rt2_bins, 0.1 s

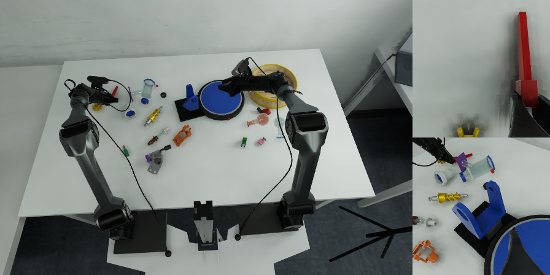R 491 -99 161, 38 81 -45, 83 -51 -22, 31. L 556 424 18, 48 -11 -87, -22 -98 0, 13. Camera -144 -4 924, 46 -1 -89, -6 -100 -1

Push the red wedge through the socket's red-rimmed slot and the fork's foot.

0 128 128 128 128 128 128 173 128 128 131 128 128 128 255
